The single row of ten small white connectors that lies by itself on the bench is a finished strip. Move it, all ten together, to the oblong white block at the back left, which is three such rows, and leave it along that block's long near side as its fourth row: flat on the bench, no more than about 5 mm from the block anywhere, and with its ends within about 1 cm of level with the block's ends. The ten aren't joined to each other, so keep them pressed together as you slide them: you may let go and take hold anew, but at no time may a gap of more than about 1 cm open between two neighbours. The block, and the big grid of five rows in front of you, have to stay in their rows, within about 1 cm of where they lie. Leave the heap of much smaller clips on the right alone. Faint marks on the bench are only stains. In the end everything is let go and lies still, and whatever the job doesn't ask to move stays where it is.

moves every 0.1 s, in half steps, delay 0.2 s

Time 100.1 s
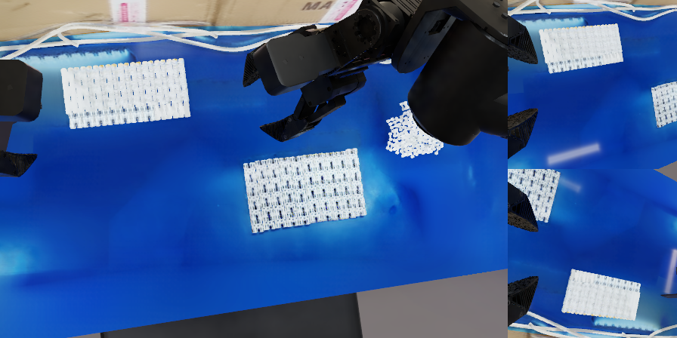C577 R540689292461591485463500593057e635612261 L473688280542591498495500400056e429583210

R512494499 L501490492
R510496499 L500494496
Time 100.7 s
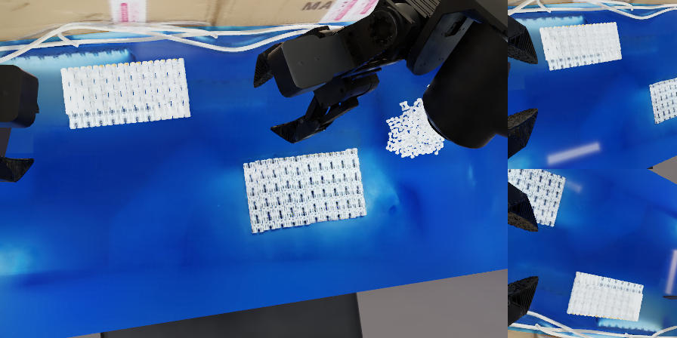C577 R542688291462591485463500593057e638611261 L472686279542591498495500400056e428581209

hold
hold
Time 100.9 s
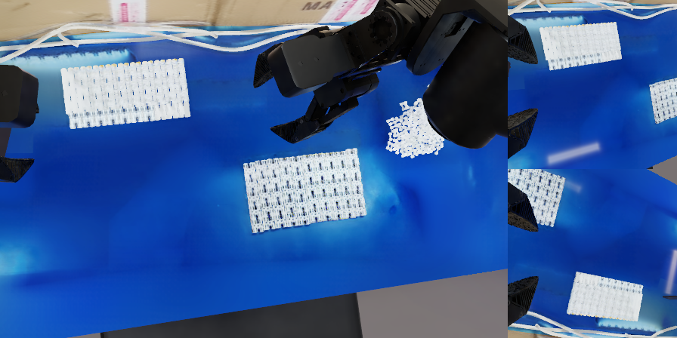C577 R542688291461591485463500593057e638611261 L473686279542591498495500400056e428581209

hold
hold
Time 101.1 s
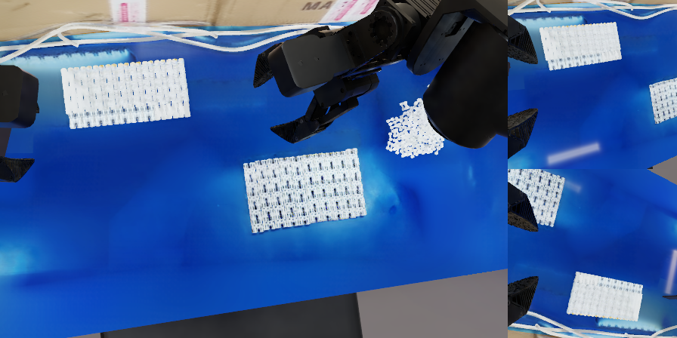C577 R542688291461591485463500593057e638611261 L473686279542591498495500400056e428581209

hold
hold
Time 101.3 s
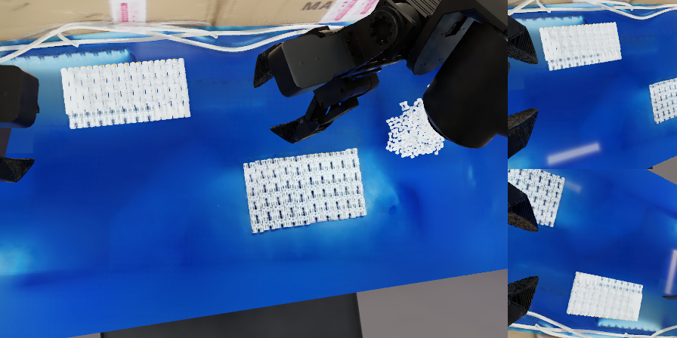C577 R542688291461591485463500593057e638611261 L473686279542591498495500400056e428581209

hold
hold
